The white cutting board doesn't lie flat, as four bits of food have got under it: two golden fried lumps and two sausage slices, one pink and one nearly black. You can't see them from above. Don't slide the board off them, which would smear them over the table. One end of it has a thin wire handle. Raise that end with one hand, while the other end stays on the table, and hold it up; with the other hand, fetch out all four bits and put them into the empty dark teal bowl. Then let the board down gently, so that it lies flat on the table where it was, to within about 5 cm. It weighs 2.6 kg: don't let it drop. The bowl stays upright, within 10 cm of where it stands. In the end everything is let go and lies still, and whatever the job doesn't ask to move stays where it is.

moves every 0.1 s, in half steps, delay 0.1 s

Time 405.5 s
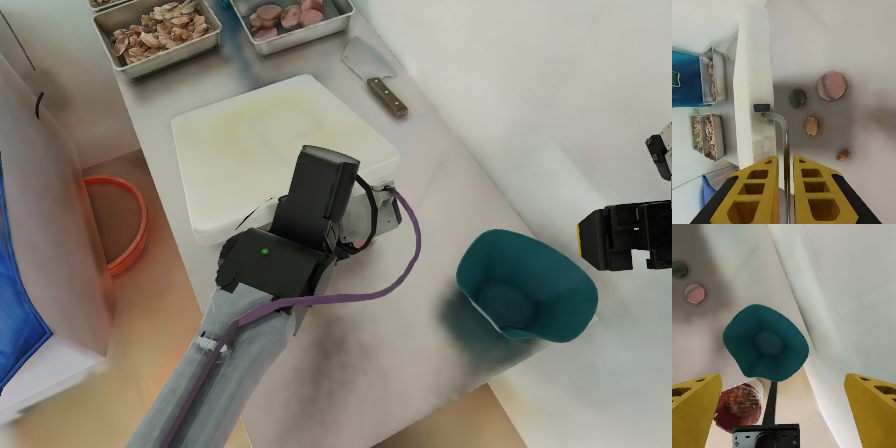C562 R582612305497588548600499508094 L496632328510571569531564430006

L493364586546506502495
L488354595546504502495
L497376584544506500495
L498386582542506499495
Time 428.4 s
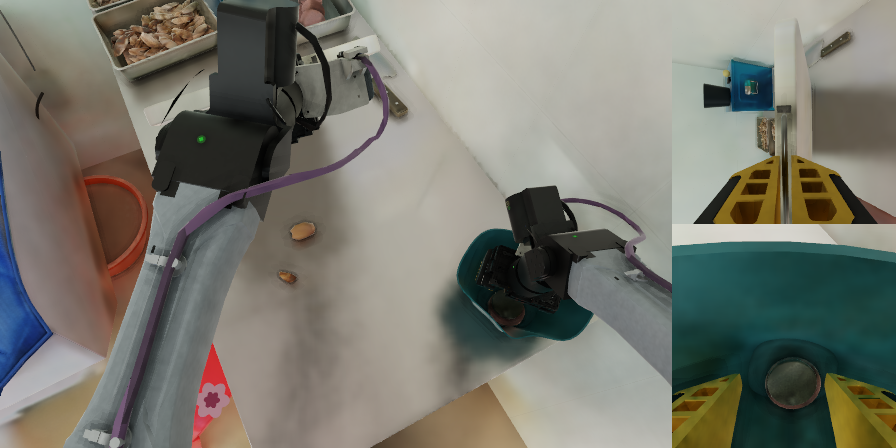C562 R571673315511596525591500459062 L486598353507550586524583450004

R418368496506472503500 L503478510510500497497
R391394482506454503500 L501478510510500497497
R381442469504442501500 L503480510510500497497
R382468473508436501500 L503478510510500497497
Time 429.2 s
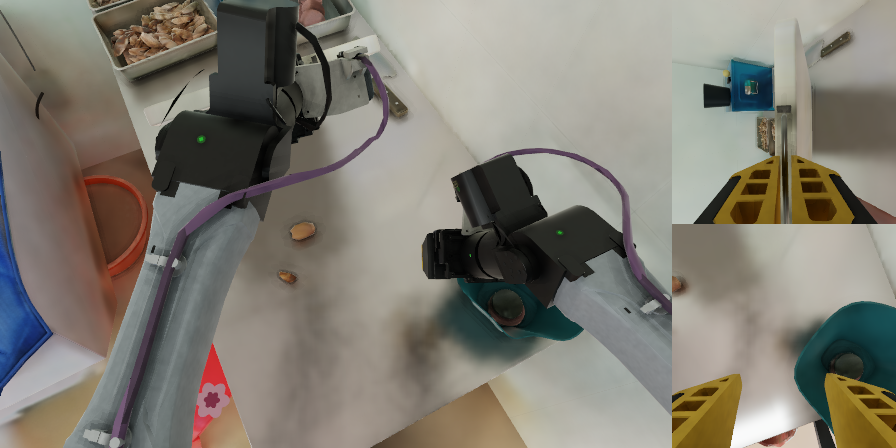C562 R541650315491591540599507508062 L486598353507550586524583450004

R380522511529430510495 L503478510510500497497
R375522512531428510495 L501478510510500497497
R367528515533426512500 L501480510510500497497
R361538517533426512500 L503478510510500497497
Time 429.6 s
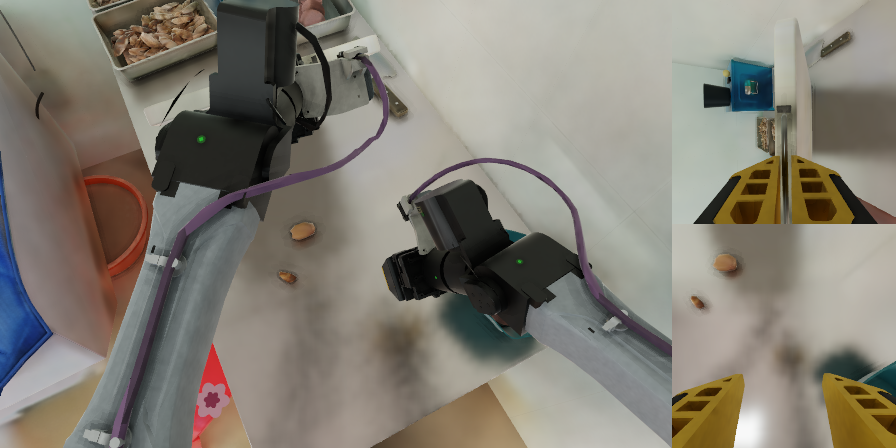C562 R526653314474586544591507541058 L486598353507550586524583450004

R348562519531426510500 L503478508510500497497
R336572520529426510500 L503478508510500497497
R332578523525444509500 L503480510510500497497
R333576525519462510500 L503480510510500497497
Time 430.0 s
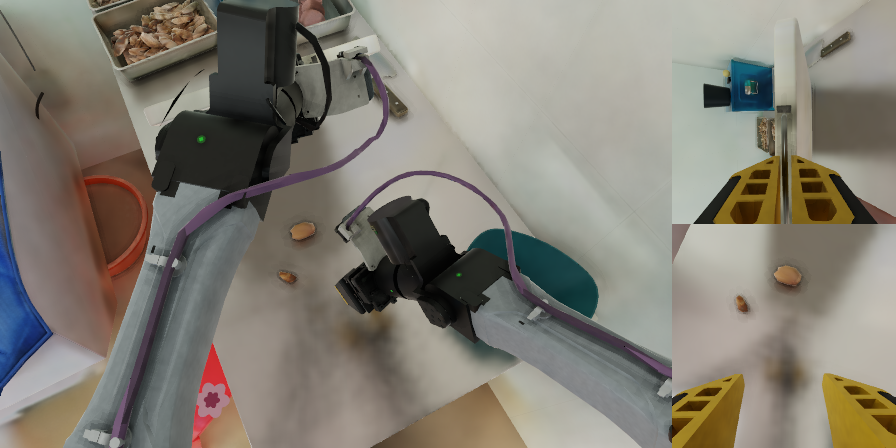C562 R507663315457581540571503570058 L486598353507550586524583450004

R357552530517480512500 L503480510510500497497
R380526537516490514500 L503478510510500497497
R423504533514498514500 L503478510510500499497
R452496526511500511500 L503478510510500499497
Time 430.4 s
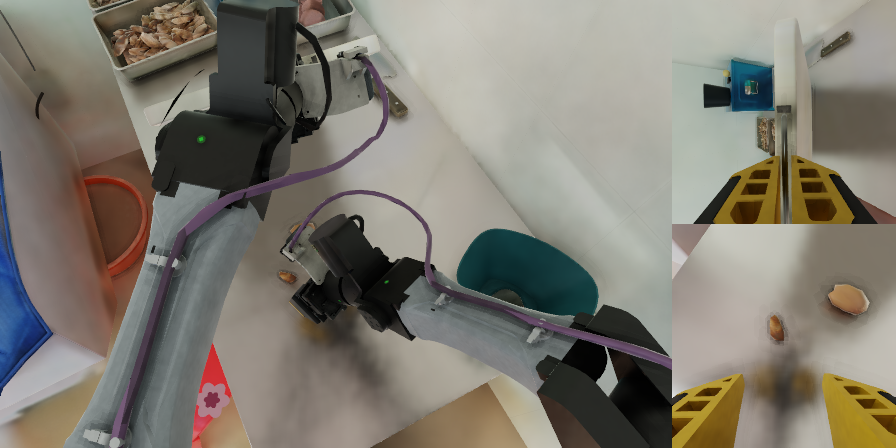C562 R489675317451579536561501579058 L486598353507550586524583450004

R469498518507502507500 L501478510510500497497
R474502515505502505500 L501478510510500497497
R476504513505502505500 L501478510510500497497
R478508511503502504500 L503480508510500497497
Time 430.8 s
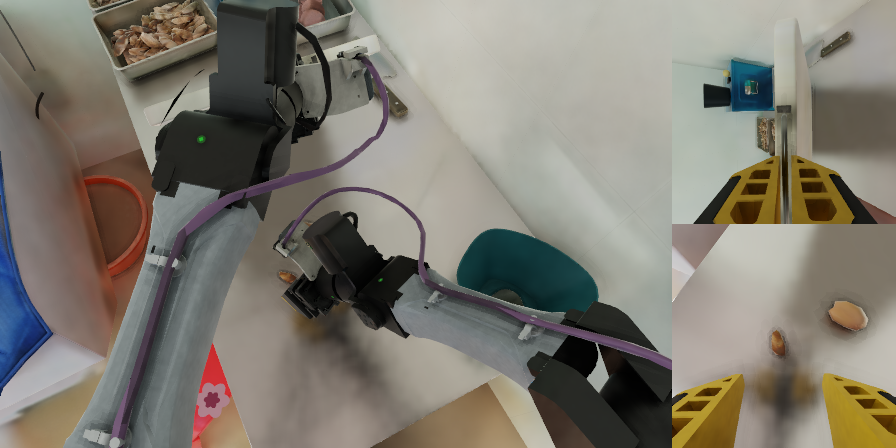C562 R486673318449577538560501580058 L486598353507550586524583450004

R483508508 L503480508510500497497
R487504506 L503480510510500497497
R493498505 L503480510508500497497
R497496506 L503480510510500497497
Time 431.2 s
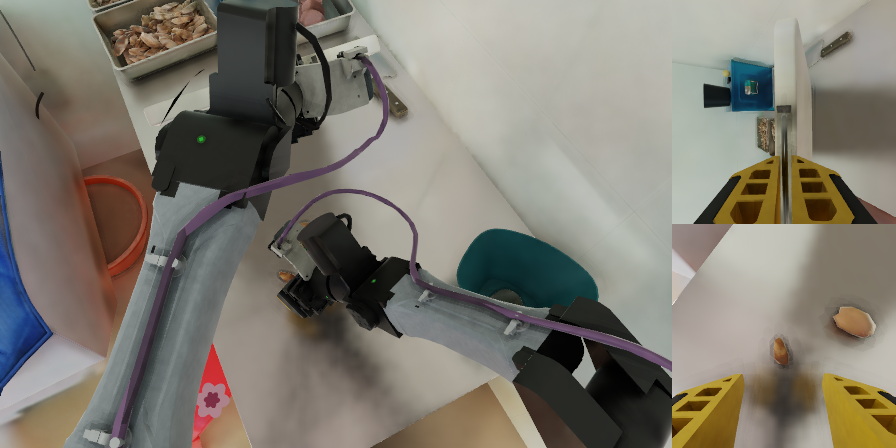C562 R484675319448576539561501580058 L486598353507550586524583450004

L503478510510500497497
L503480510510500499497
L503478510510500499497
L503478510510500497497
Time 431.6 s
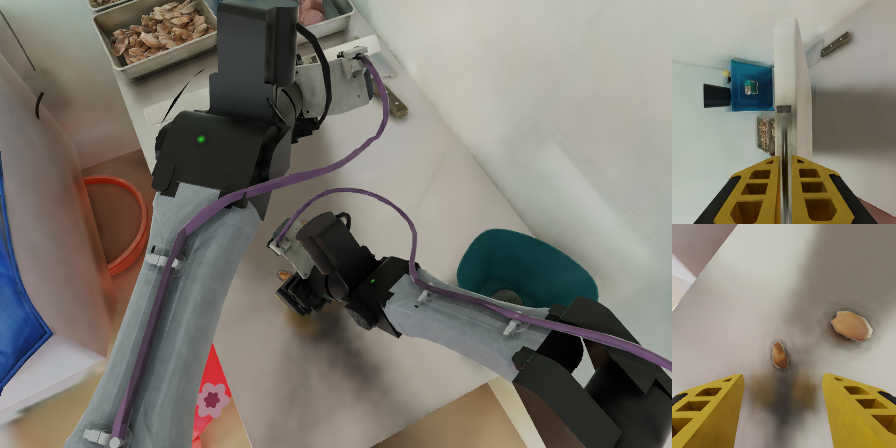C562 R484674320448576540561501579058 L486598353507550586524583450004

R491516505 L501480510510498497497
R481530510 L501480510510500497497
R474540513 L503480510510500499497
R472542513 L503480510510500499497
R476534511 L503478510510500497497
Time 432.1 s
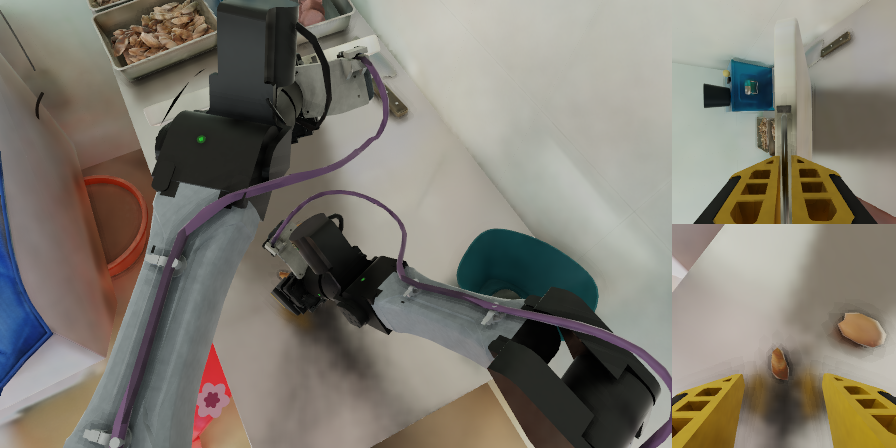C562 R481679321449577539561501579058 L486598353507550586524583450004

R478526511 L501480510510500497497
R489522507 L501480510510500497497
R496524501 L503478510510500497497
R501526496 L503478508510500497497
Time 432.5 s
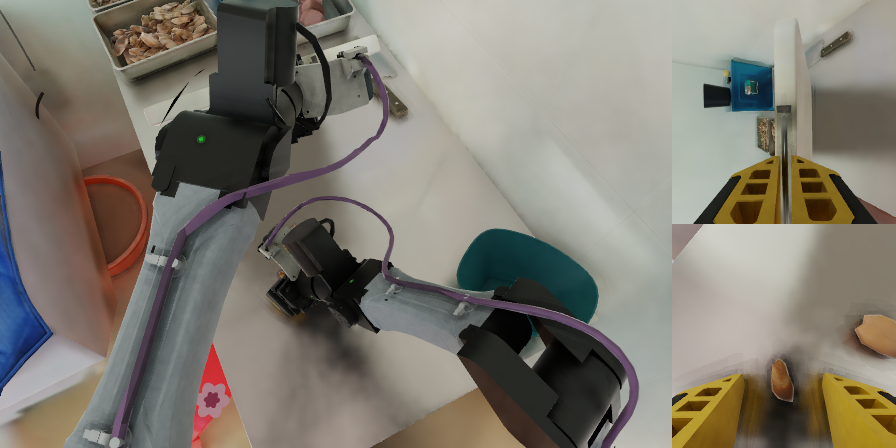C562 R478684323449576539561501579058 L486598353507550586524583450004

R505530493 L503478510510500497497
R512536487 L501480510510500497497
R516542484 L503480510510500497497
R514536484497500496474 L503480510510500497497
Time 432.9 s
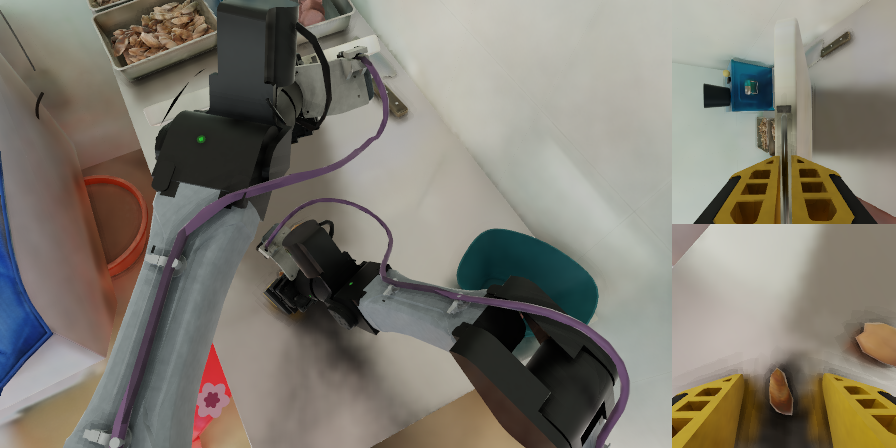C562 R477685324446574541561500579058 L486598353507550586524583450004

R514530484495500493474 L503480508510500497497
R514520484493500491464 L501480510510500497497
R514512484493500491477 L503480510510500497497
R514512484493500491489 L503480510510500497497
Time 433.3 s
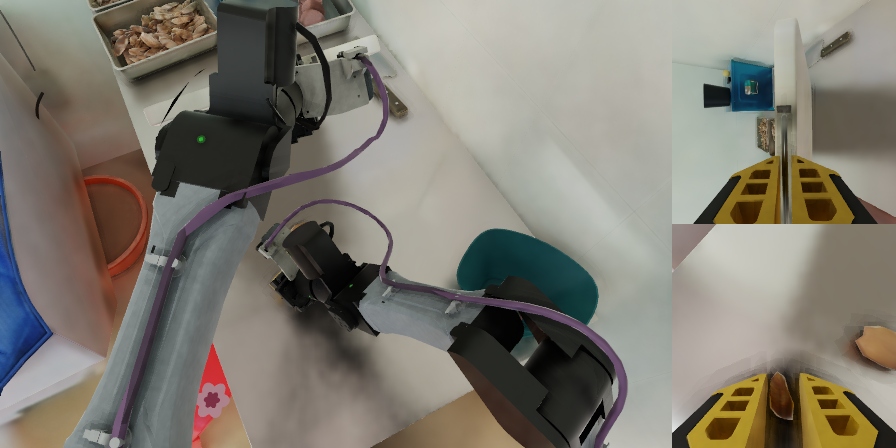C562 R477685324446572542561500579019 L486598353507550586524583450004

R514512486493500491494 L503480508510500497497
R514512484491500493494 L503480510510500499497
R514512484491500493494 L503480510510500499497
R514512484491498493490 L503480510510500497497
R514512484493498491490 L501480510510500497497
R514512484493498493490 L501478510510500497497
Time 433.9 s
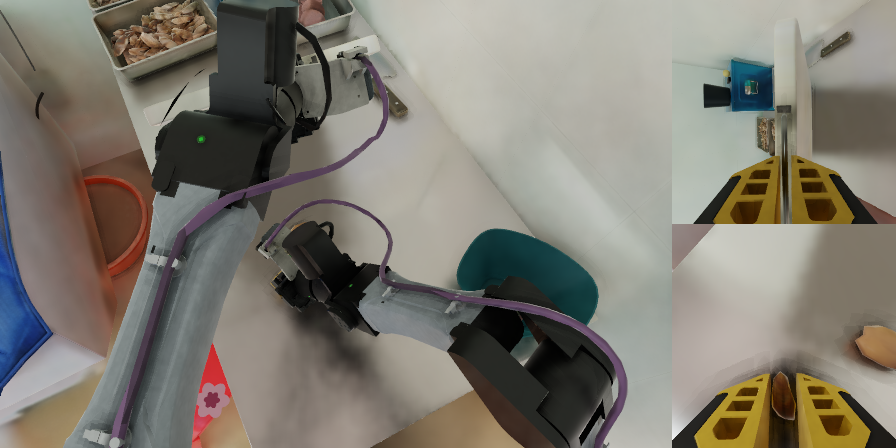C562 R477685324446573542562500579016 L486598353507550586524583450004

R514512486493498493490 L503478510510500497497
R512512485493498493490 L503480510508500497497
R512512485495498493490 L503478510510500497497
R510510487495498495490 L503480510510500497497
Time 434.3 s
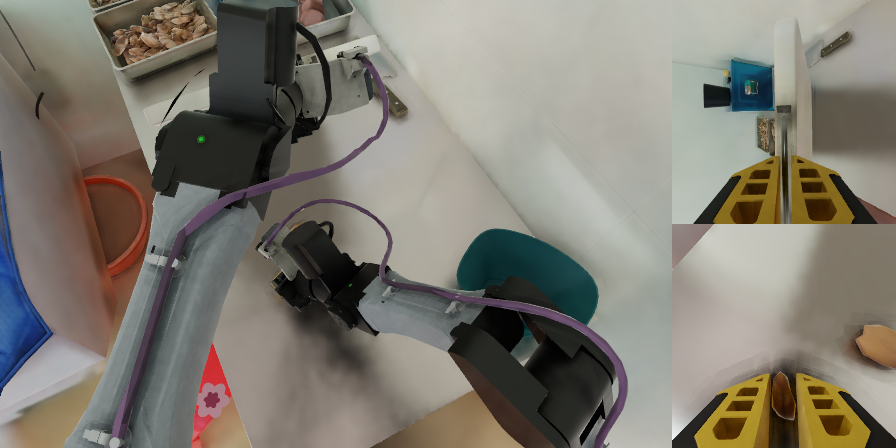C562 R477685324446573542562500579016 L486598353507550586524583450004

R509510489495498495490 L503480510510500499497
R507510491 L503480510510500499497
R507510493 L503478510510500497497
R505510495 L501478510510500497497
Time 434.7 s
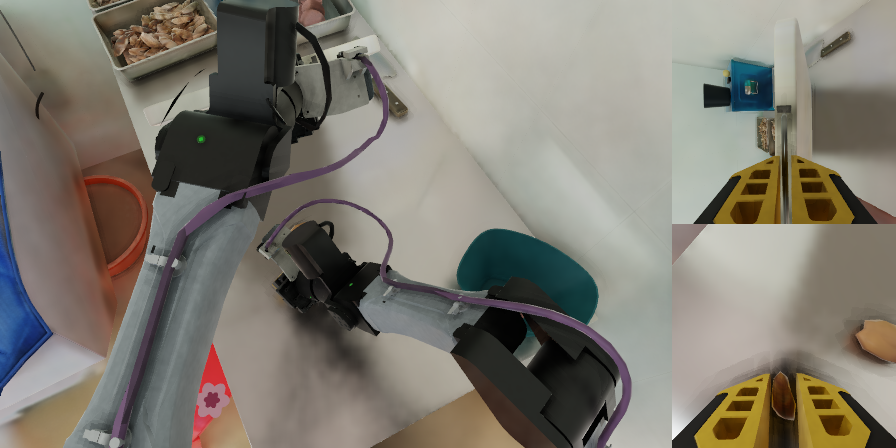C562 R478685323447574541562500579016 L486598353507550586524583450004

R505510495 L503478510510500497497
R505462495498500498506 L503480510510500497497
R507416495 L503478508510500497497
R531396496 L501478510510500497497
R541380509507500507500 L501478510510500497497
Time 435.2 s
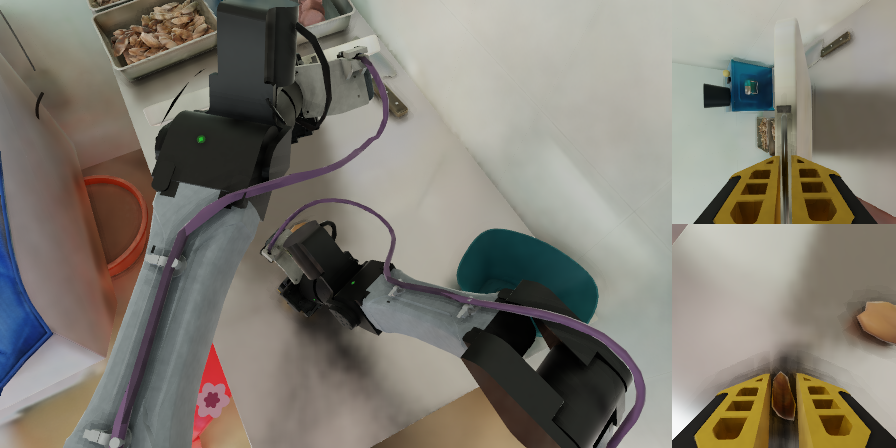C562 R482684320452580536562501579016 L486598353507550586524583450004

R564364520512504514500 L503478510510500497497
R592368520512508516500 L503478508510500497497
R609382516505526511500 L503478508510500497497
R610390510499540510500 L503480510510500497497
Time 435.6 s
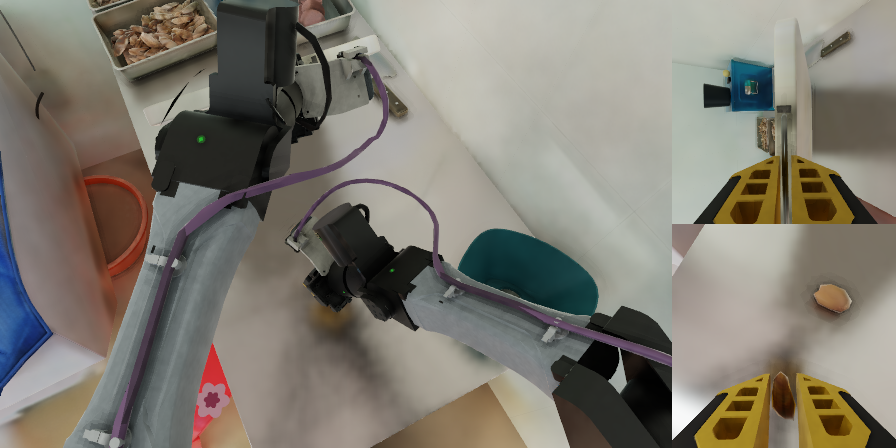C562 R495670318455582536565501576016 L486598353507550586524583450004

R596404506495552507500 L503480510510500499497
R594418506491562505500 L503478508510500499497
R595432512490570503500 L503480510510500497497
R597436516492574501500 L503480510510500497497
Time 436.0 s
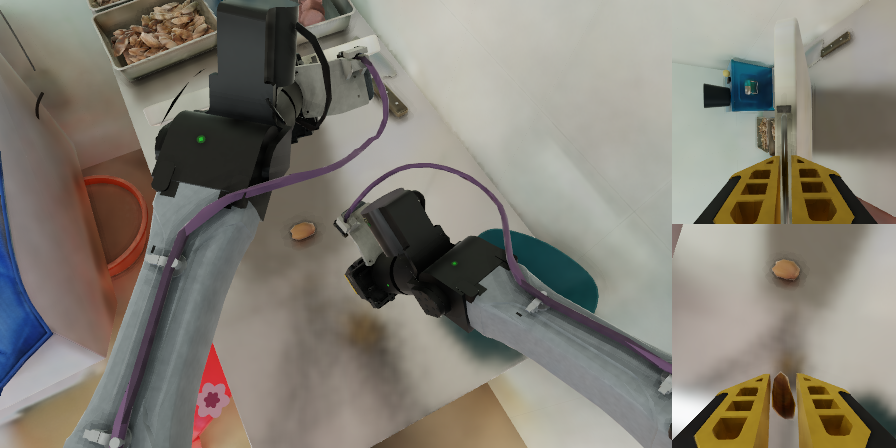C562 R511659314465586537579506561016 L486598353507550586524583450004

R594428524494576501500 L501480510510500497497
R591418528500578502500 L501480510510500497497
R591418530502578502500 L503480510510500497497
R595426526500578500500 L503480508508500497497
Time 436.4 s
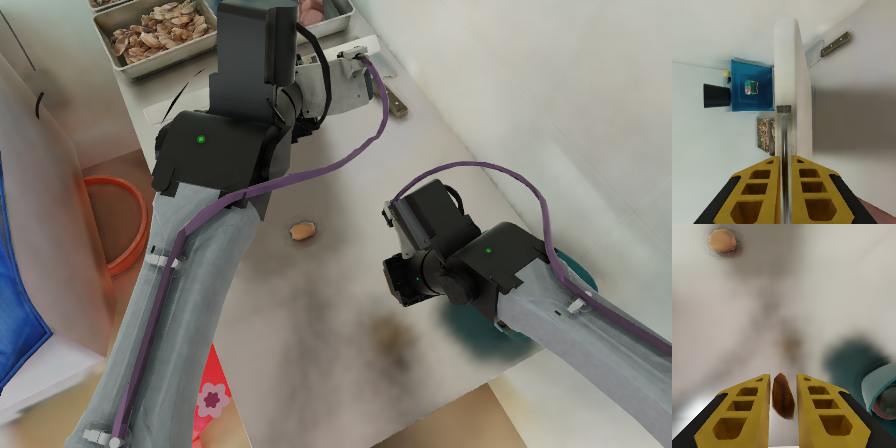C562 R526656311483592534595506531016 L486598353507550586524583450004

R604436523498578498500 L503480510510500497497
R608444522498578498500 L501478510510500497497
R619460519499576496500 L503478510510500499497
R627472516499574496500 L503480508510500499497
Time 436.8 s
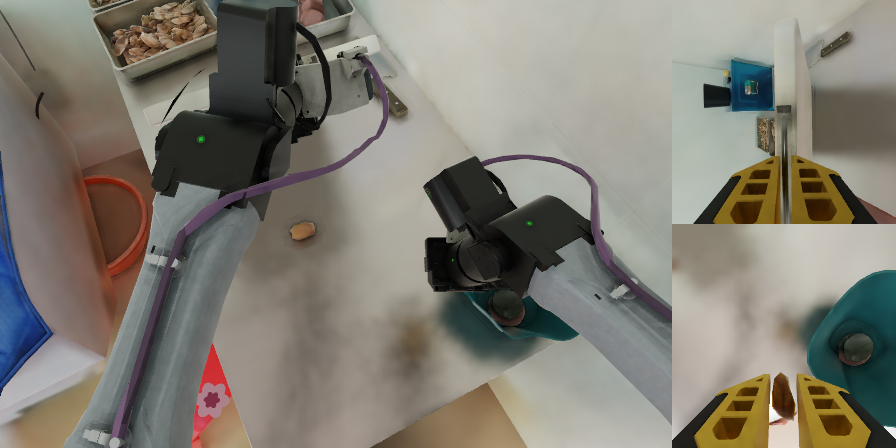C562 R542652310498596527600503495016 L486598353507550586524583450004

R628512520502564496500 L503478508510500497497
R628546526507552495500 L503480510510500497497
R597586532513534496500 L501480510508500497497
R564600550520518499500 L501480510510500497497
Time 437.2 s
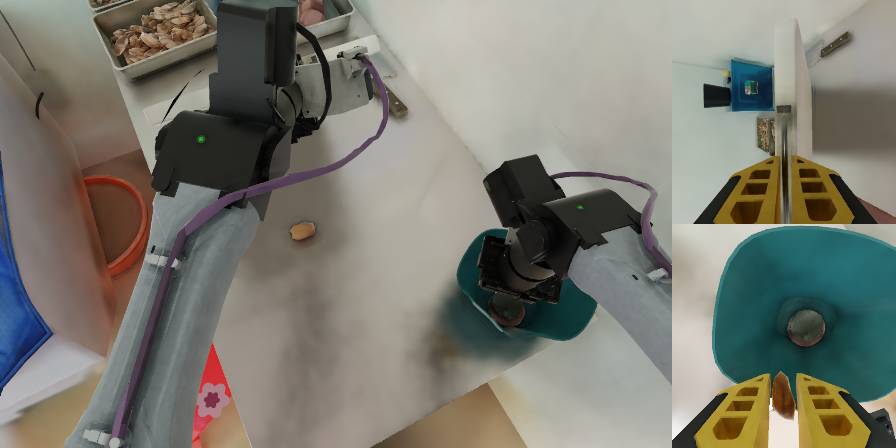C562 R563659306510599513593496465016 L486598353507550586524583450004

R529586572530506500500 L503480510510500497497
R511572586534502500500 L503478508510500497497
R503548587534500500500 L503480510510500497497
R504528581532502500500 L503480510510500497497
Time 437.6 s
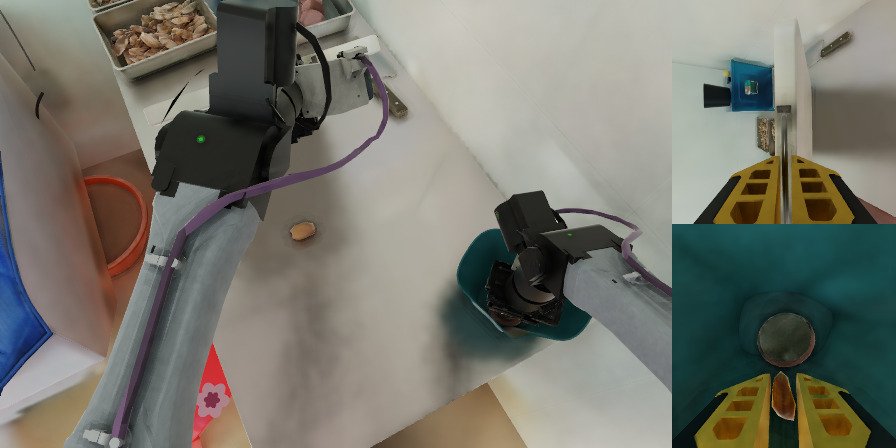C562 R568675305511599510592494460016 L486598353508550586524583450004

R505506575530502500500 L503480510510500499497
R506496567528502500500 L503480508510500499497
R507494559524502499514 L503480510510500497497
R507494553522502499513 L503480510510500497497
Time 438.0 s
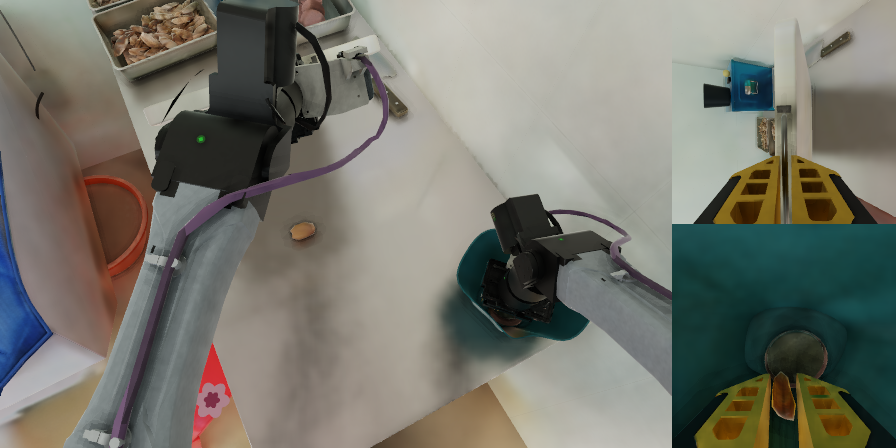C562 R568678308510598515592497461018 L486598353508550586524583450004

R508494551520502499509 L503480510510500497497
R508494549520504499500 L503480510510500497497
R506494547518502498500 L501480510510500497497
R503492541516502498500 L501480510510500497497
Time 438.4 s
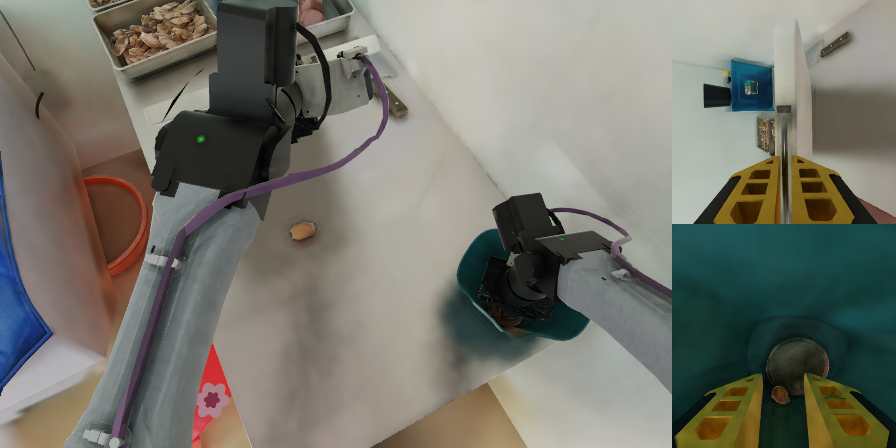C562 R568678310510598517592498460029 L486598353508550586524583450004

R502492533514502498500 L503480510510500497497
R501490524510500499500 L503480510510500497497
R500492516506500499500 L503478510510500497497
R499494508 L503480510510500499497
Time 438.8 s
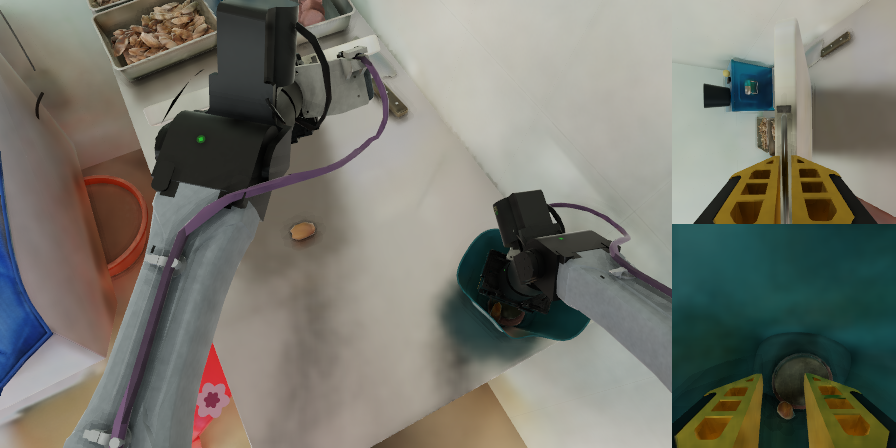C562 R569678313511597522591499460029 L486598353508550586524583450004

R499494506 L501480510510500497497
R499496504 L503478510510500497497
R498496504 L503480510510500497497
L503480508510500497497
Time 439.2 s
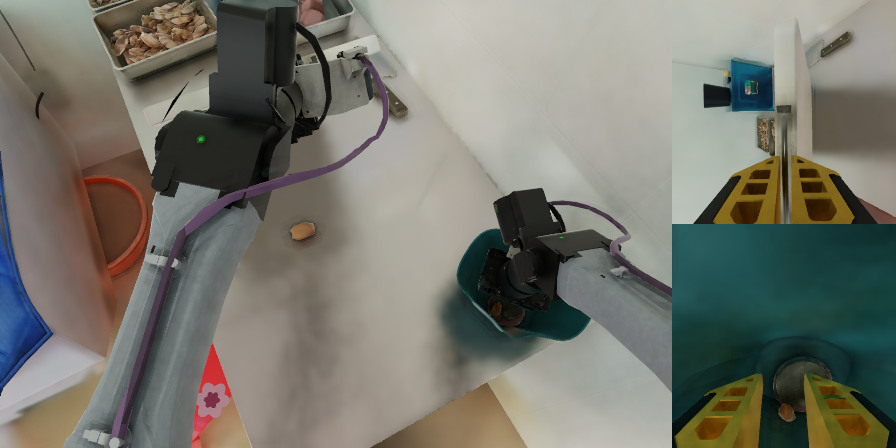C562 R569678314511597523591499459029 L486598353508550586524583450004

L503480510510500497497
L503480510510500497497
L503480510510500499497
L503480510510500499497
L503478510510500497497
L503478510510500497497
L501480510510498497497
L503480510510500497497
L501480510510500497497
L501480510510500497497
L503480510510500497497
R499470496 L503478510510500497497
R497440496 L503480510510500499497
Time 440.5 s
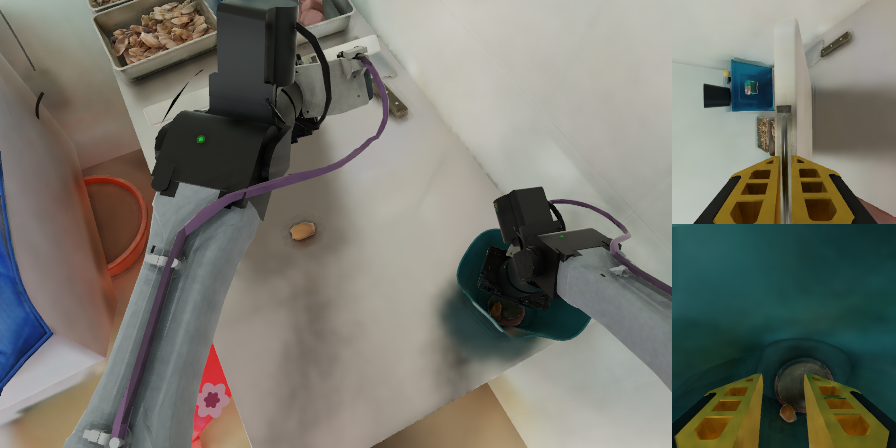C562 R569677315511596524591500459029 L486598353508550586524583450004

R476394501504496501500 L503478510510500497497
R458360501506494501500 L503478510510500497497
R412360507516476500500 L503480510510500497497
R380380511522464501500 L503480510510500499497
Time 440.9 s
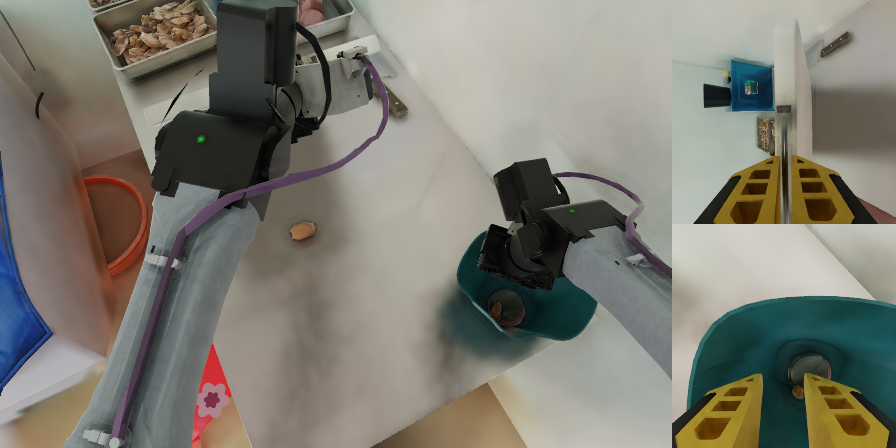C562 R564663320510595528593501463029 L486598353508550586524583450004

R364434509526454499513 L503478510510500499497
R363468517529450498513 L503478510510500497497
R369494532534448498515 L503480510510500497497
R366504554544444502508 L501478510510500497497
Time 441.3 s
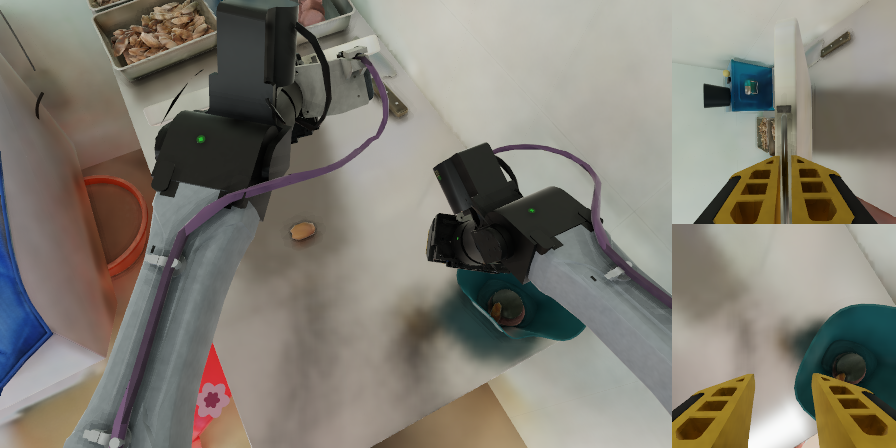C562 R542652321501592540599504488043 L486598353508550586524583450004

R359524565548442502514 L503478510510500497497
R353540566548440502510 L503480510510500497497
R340550570548440504515 L503478510510500497497
R331552575550442506510 L503480510510500497497
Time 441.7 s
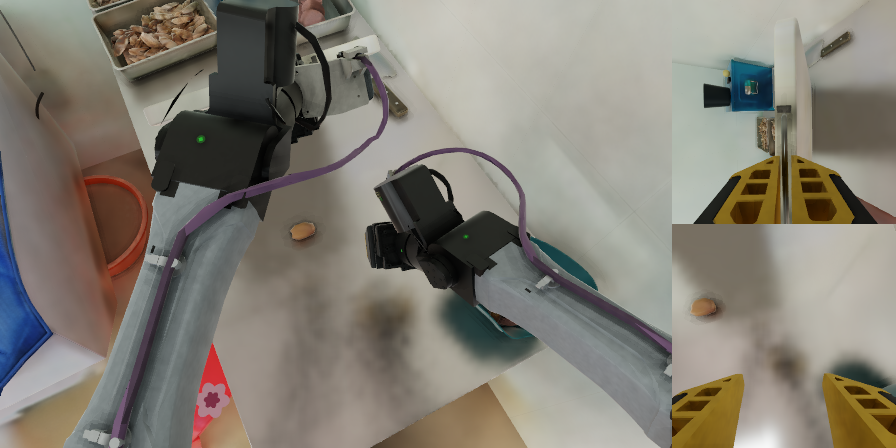C562 R521658327488584553598503518061 L486598353508550586524583450004

R334556572541456509505 L503480510510500497497
R340556566533470510500 L503478510510500497497
R367534560527484513500 L503478510510500497497
R392510555524492515500 L503478510510500497497
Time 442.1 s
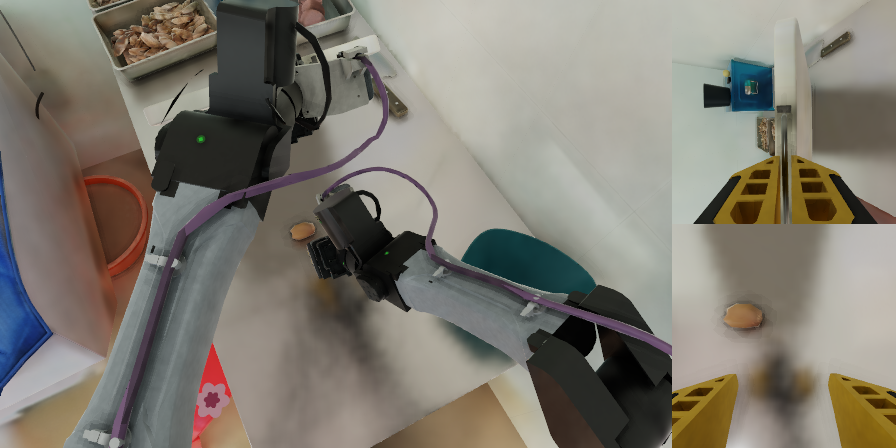C562 R499675334477579557592498540068 L486598353508550586524583450004

R434486540522498515500 L503478510510500499497
R460476529519500512500 L501478510510500499497
R477476519515500510500 L503480510510500497497
R478478515511500509500 L501480510510500497497
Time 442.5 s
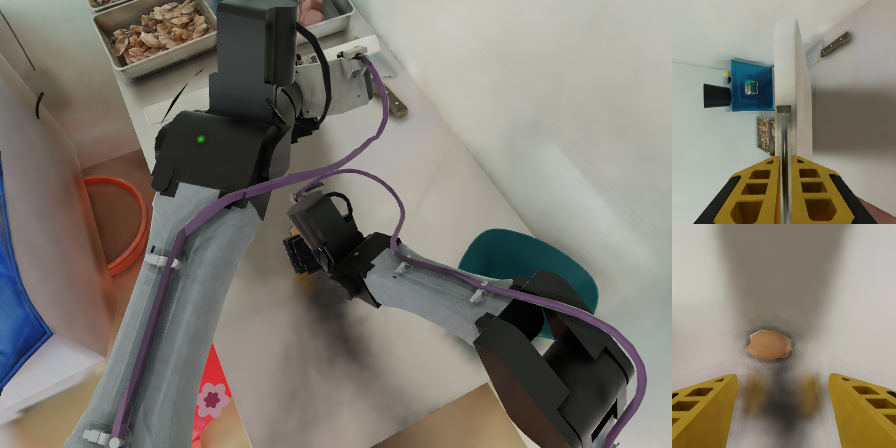C562 R491677338474575561591498541068 L486598353508550586524583450004

R478480513511498509500 L501478510510500497497
R478480513511498509500 L503480508510500497497
R481484510509498507500 L503480508510500497497
R487490506505498505500 L501480510510500497497
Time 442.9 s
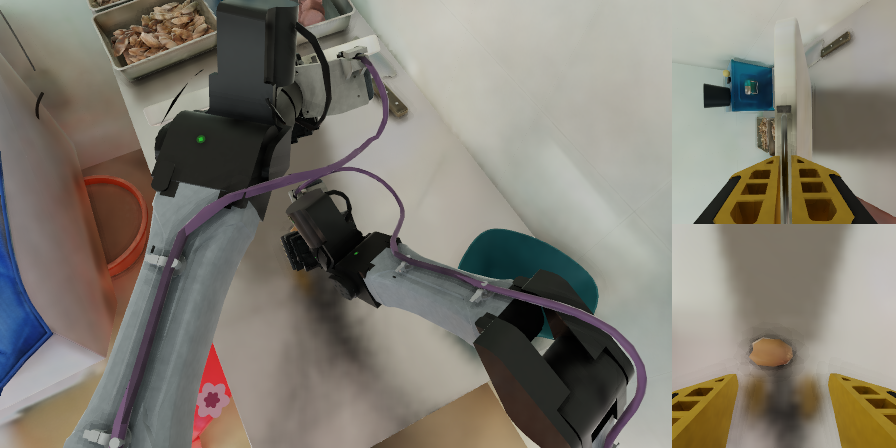C562 R490675340473573563591499541068 L486598353508550586524583450004

R492494503 L501480510510500497497
R496498501 L501480510510500497497
R500502502 L503480510510500497497
R500502500 L503478508510500497497
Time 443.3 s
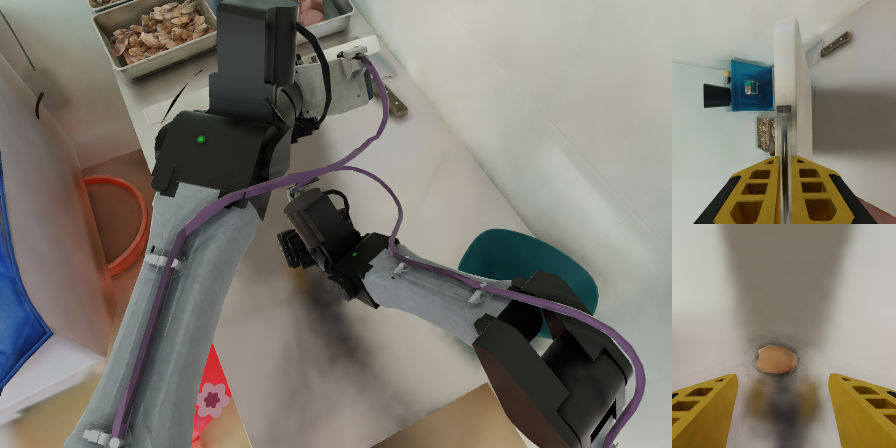C562 R488674340471571564591500542068 L486598353508550586524583450004

L503478508510500497497
L503478510510500497497
L503480510510500497497
R493516507 L503478510510500497497
R486530516 L503480510510500499497
R481542522 L503480510510500499497
R481544522 L501478510510500497497
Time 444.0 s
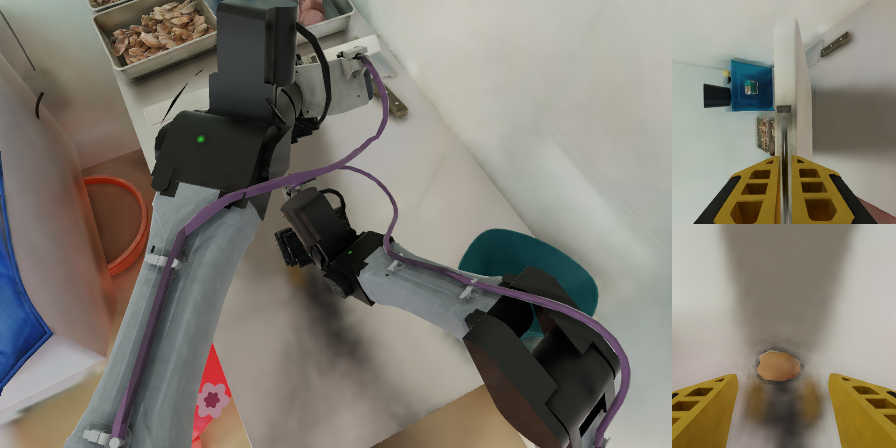C562 R487677342471571564591499542068 L486598353508550586524583450004

R486536516 L503478510510500497497
R488526517 L503478510510500497497
R493522509 L501480510510500497497
R496524503 L503480510510500497497
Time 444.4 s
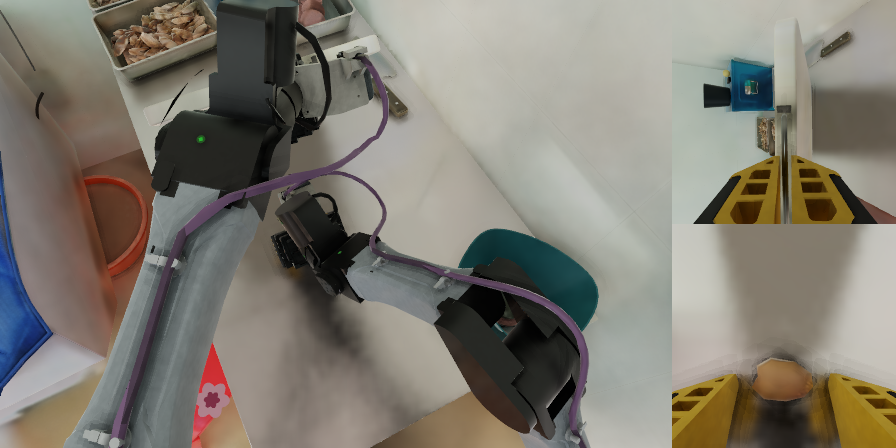C562 R485684344472572563591499542068 L486598353508550586524583450004

R500526498 L503478510510500497497
R505532495 L501478510510500497497
R507538489 L501480510510500497497
R512544483 L503478508510500497497
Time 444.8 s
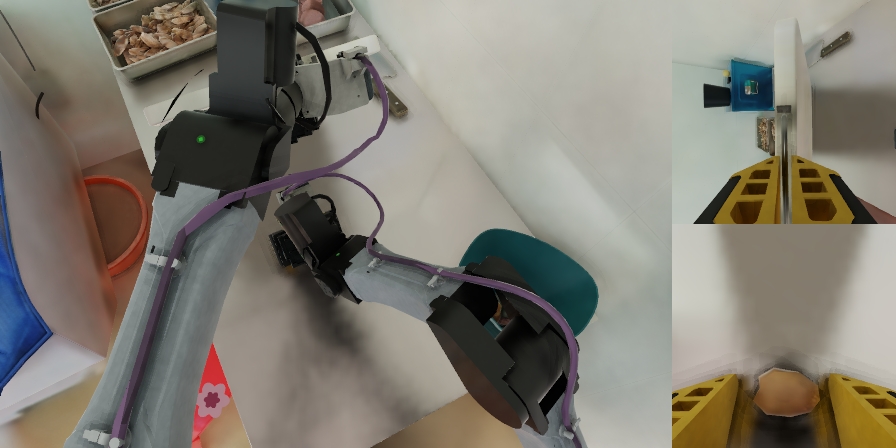C562 R483685346470570565591500542068 L486598353508550586524583450004

R512538483494500497477 L503480508510500497497
R514532484493500495477 L503480508510500497497
R512524483493500495465 L503480510510500499497
R512514487491500495476 L503480510510500499497
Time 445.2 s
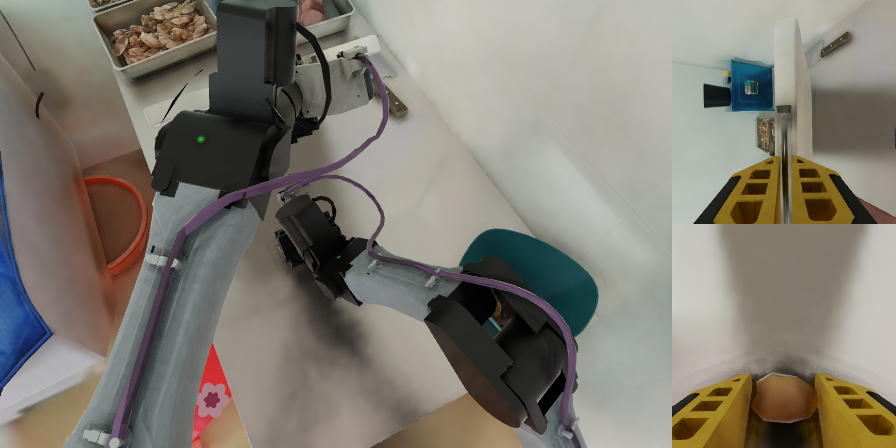C562 R483685346469568567591500542045 L486598353508550586524583450004

R512514487491500495479 L503480510510500497497
R512516485491500495479 L503478510510500497497
R512514485491500495479 L501480510510498497497
R512516485491500495490 L503478510510500497497
R512516485491500495490 L503480510510500497497
R512514485491500495490 L503480510510500497497
R512514487493500495490 L503480510510500499497
R512514487493500495490 L503480510510500499497
R512514487493500495490 L501480510510500497497
R512514487493500495490 L503478510510500497497
R509512489493500495490 L503480510510500497497
R509512489493500495490 L503480510510500497497
R510462487495500495506 L503480510510500497497
R510410487495500495500 L503480510510500497497
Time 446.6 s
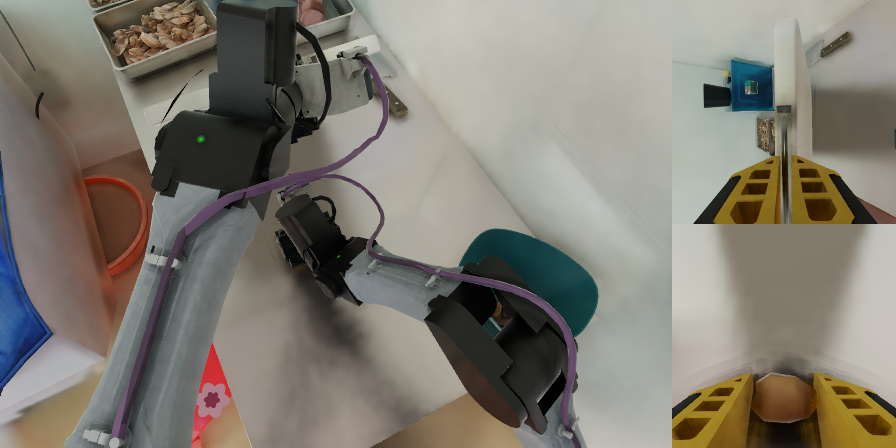C562 R483685346470569566591500542044 L486598353508550586524583450004

R533390482 L503480510510500497497
R546372488503500504500 L503478510510500497497
R570358487511502511500 L503478510510500497497
R595364480508504513500 L503480510510500497497
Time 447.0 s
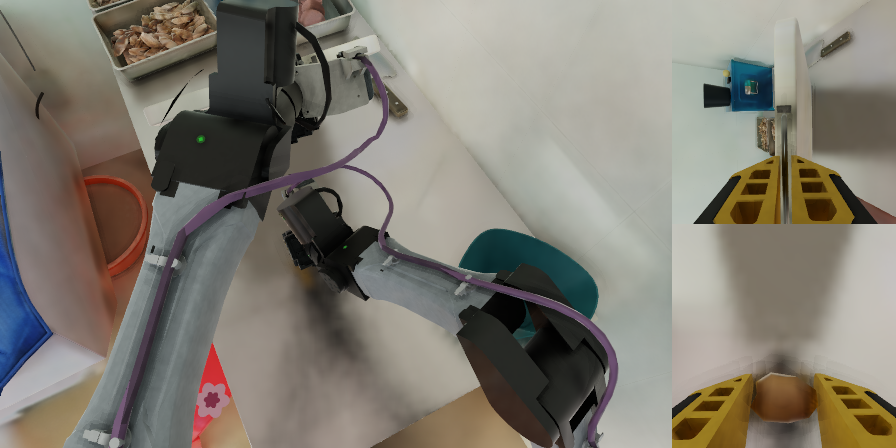C562 R489676340475576560591497542044 L486598353508550586524583450004

R618374475499520510500 L503478510510500497497
R625380469491532509500 L503480510510500497497
R622392463483544510500 L503478510510500497497
R625408453475554509500 L503480510510500499497
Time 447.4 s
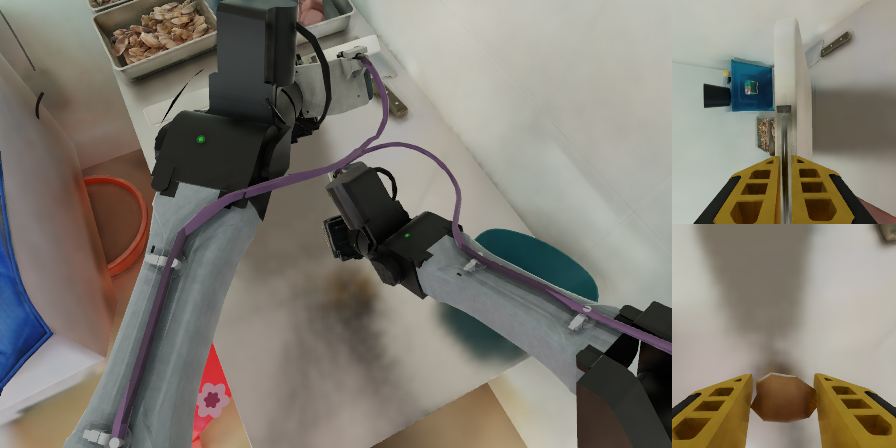C562 R508659335480578559595500532044 L486598353508550586524583450004

R629426454471560506500 L503478510510500497497
R628428458471564506500 L501478510510500497497
R635434457473566505500 L503480510510500497497
R639440455475566505500 L503478510510500497497
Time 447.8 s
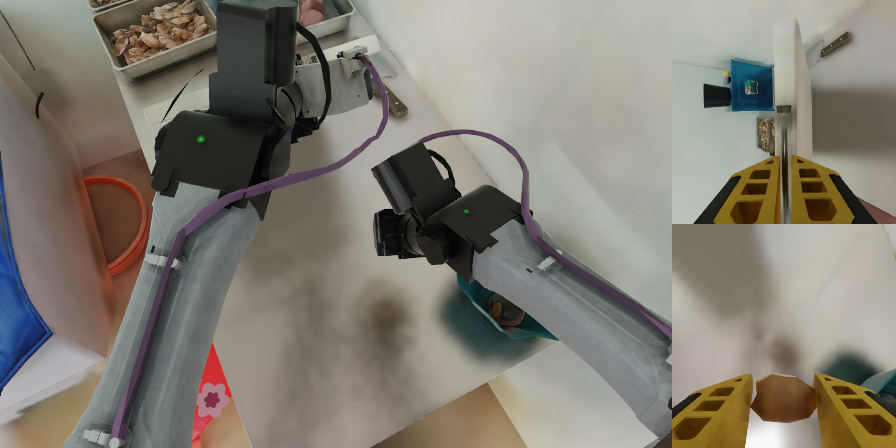C562 R528651326496589546600502505044 L486598353508550586524583450004

R647466450475566505500 L503480510510500497497
R654490447475564505500 L503480510510500499497
R643538452481552506500 L503478508510500497497
R629582454485538506500 L501478510510500497497
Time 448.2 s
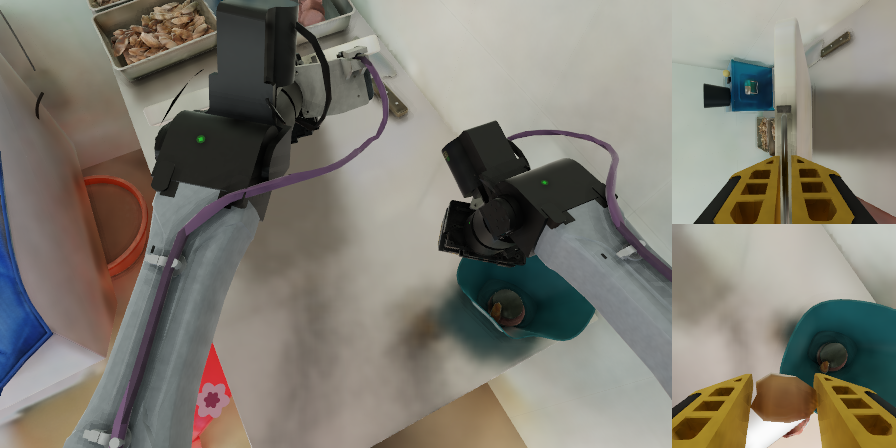C562 R552648319510595529596499472044 L486598353508550586524583450004

R595612468493520505500 L501478510510500497497
R562614502509508507500 L503480510510500499497
R532590536525498509500 L503478510510500497497
R517568555531494508500 L501478510510500497497
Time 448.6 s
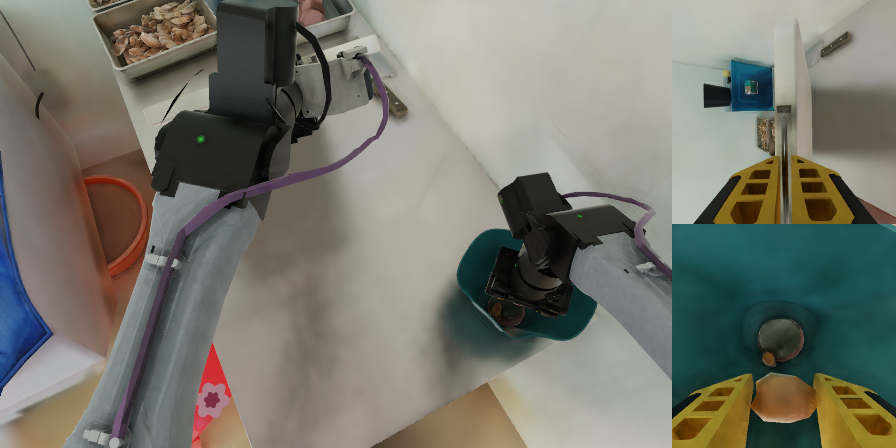C562 R570669305515598509590490458044 L486598353508550586524583450004

R506538565533494506500 L503478508510500497497
R500524563530496506500 L503480510510500497497
R499512554526496505500 L503480510510500497497
R500508544520498505500 L503480508510500497497
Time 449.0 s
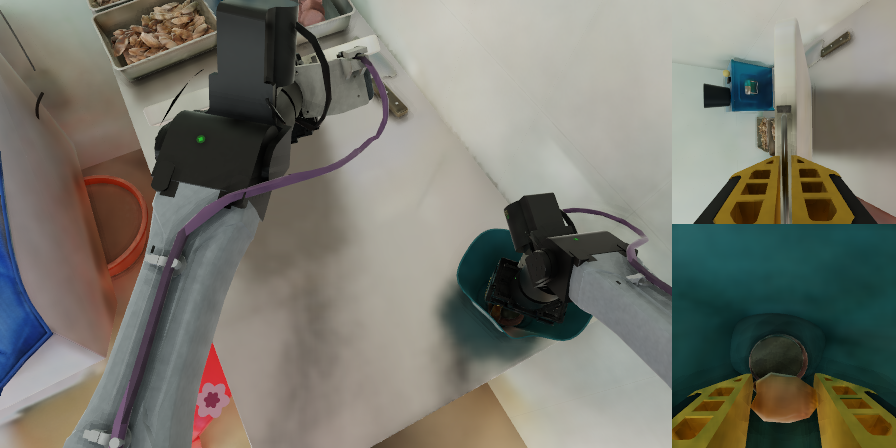C562 R572676308513598516591495459044 L486598353508550586524583450004

R499504538516498504514 L503480508510500497497
R500502534516498504514 L503480510510500499497
R500502532514500504509 L503480510510500497497
R500502532514500502500 L503480510510500497497
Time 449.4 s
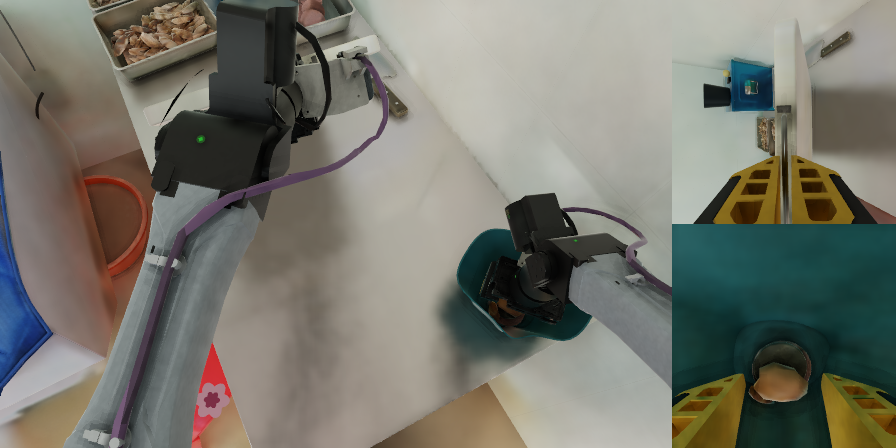C562 R572677309512598518591496459057 L486598353508550586524583450004

R498502528512500502500 L503478510510500497497
R499502522510500501500 L501478510510500497497
R500500516508500501500 L501480510510500497497
R499498510 L503480510510500497497
